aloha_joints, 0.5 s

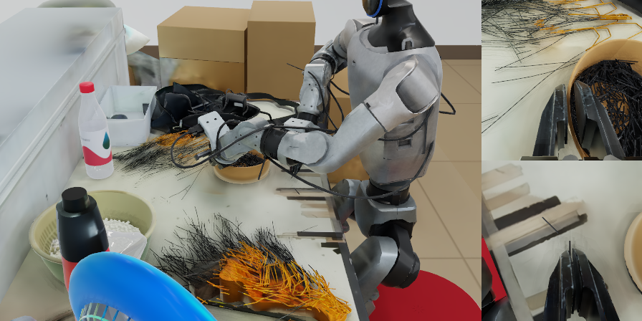R joints -11 -58 44 -49 47 53 -9, 154 -67 29, 31 50 -81, 85 -52 1, 1. L joints -57 9 -45 31 -30 39 -26, 334 -114 40, 24 -75 -62, -90 -41 15, 6. Camera 367 914 612, -8 -87 -49, -100 9 0
[-1.002, 0.157, -0.783, 0.542, -0.523, 0.686, -0.461, 0.07, -0.193, -1.005, 0.766, -0.849, 0.817, 0.921, -0.155, 0.01]

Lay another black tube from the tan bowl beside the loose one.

[-1.001, 0.160, -0.780, 0.541, -0.523, 0.686, -0.455, 0.05, -0.177, -0.997, 0.829, -0.798, 0.734, 0.863, -0.111, 0.00]
